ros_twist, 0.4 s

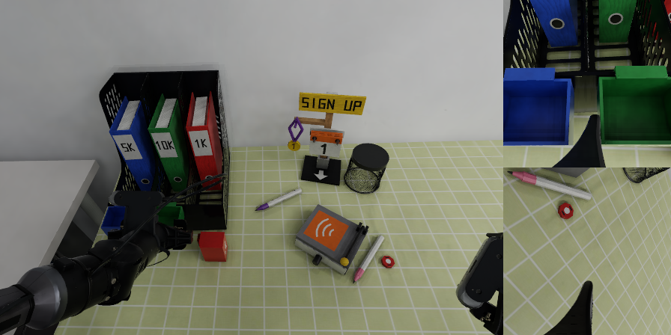R 198 -301 165, 66 -5 -75, 63 -50 59, 83. L 318 227 95, 71 5 -70, 0 -100 -7, 66. Camera 23 24 591, 67 4 -74, 0 -100 -5

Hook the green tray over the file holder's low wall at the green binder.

right_twist: {linear: {x: 0.000, y: 0.000, z: 0.000}, angular: {x: 0.00, y: 0.00, z: 0.00}}
right_gripper: {position: 0.082}
left_twist: {linear: {x: 0.000, y: -0.003, z: -0.004}, angular: {x: 0.00, y: 0.02, z: 0.00}}
left_gripper: {position: 0.081}
